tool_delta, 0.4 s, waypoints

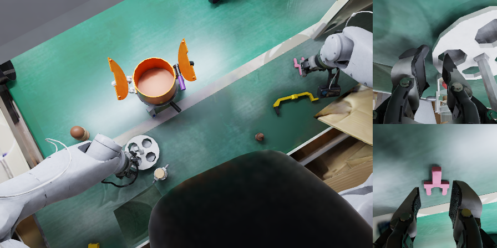R 440 984 397, -2 99 12, -99 0 -13, 38. L -182 1001 48, 17 98 -7, 47 -2 88, 16. Camera 1037, 0 98 19, 100 0 0

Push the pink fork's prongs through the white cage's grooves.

R499500500 L482476453497509503506
